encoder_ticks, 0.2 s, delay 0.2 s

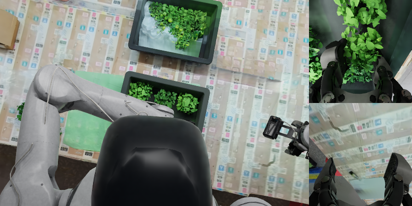R joints 39 18 -44 -117 -28 -54 76, 247 -459 162, 0 0 -100, 94 -34 0, 90. L joints 6 -82 26 -102 21 4 -65, 233 -9 68, 1 -1 -100, -99 11 -1, 43. Camera 136 -7 1276, 16 2 -99, 11 -99 0
2495,2247,1552,714,1728,1438,2915,90,2114,1116,2342,887,2286,2097,1308,43

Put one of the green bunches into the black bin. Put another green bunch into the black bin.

2495,2247,1552,714,1728,1438,2915,90,2131,1106,2355,913,2298,2092,1322,1
